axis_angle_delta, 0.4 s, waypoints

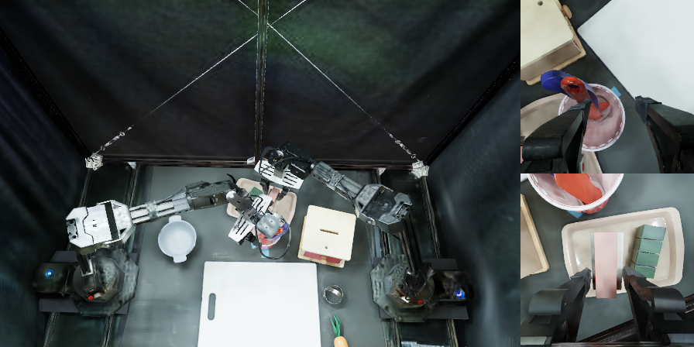R 270 -54 106, -19 9 -98, 43 90 0, 36. L 107 -26 181, -28 -46 -84, -81 59 -5, 42. Camera -209 7 1225, 44 -1 -90, 2 -100 2

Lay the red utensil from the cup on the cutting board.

right position: 0.2 -1.9 -3.7; rotation: 0.47 -0.42 -0.78 0.9; gripper: 3.0
left position: 3.7 -0.6 1.0; rotation: -0.42 0.38 0.82 11.6; gripper: 4.2
